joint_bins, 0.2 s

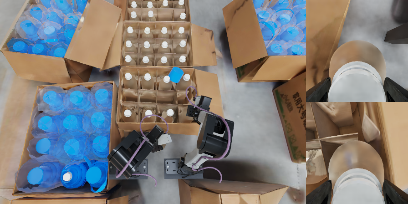R joints -19 107 41 -1 -4 -8, 329 -251 433, 39 -7 -92, -18 -98 -1, 57. L joints -42 98 14 13 12 30, 140 -19 400, 10 -36 -93, -96 -28 0, 58. Camera 57 27 1388, 33 -1 -94, -1 -100 1

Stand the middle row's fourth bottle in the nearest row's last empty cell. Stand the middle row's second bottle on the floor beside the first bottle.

128 147 126 150 128 128 48 127 161 128 161 127 127 52
